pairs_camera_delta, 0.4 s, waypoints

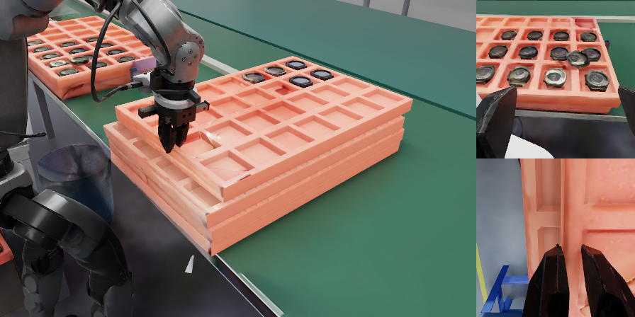R -105 -22 681, -14 74 66, 77 -34 54, 14. L -569 -296 1011, 69 -12 71, 69 40 -60, 80. Camera 460, 1 -84 -53

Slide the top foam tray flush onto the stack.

R: position x=-6 y=+5 z=-10 rotation rx=-0.3 ry=+0.1 rz=-0.2 grip=-12 | L: position x=+0 y=+0 z=+0
